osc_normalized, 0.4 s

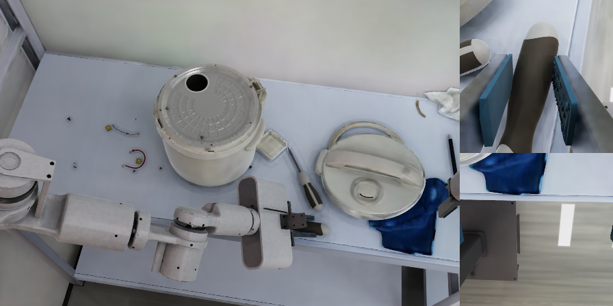R 417 -412 211, 3 2 -100, 3 -100 -2, 94. L 419 -160 32, 30 -64 -71, -95 -22 -21, 25. Camera 65 -57 983, 46 7 -88, 16 -99 0

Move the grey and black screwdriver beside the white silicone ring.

[0.000, 0.000, 0.000, 0.000, 0.000, 0.000, -1.00, 0.009, -0.012, -0.011, -0.001, -0.003, 0.002, 0.61]
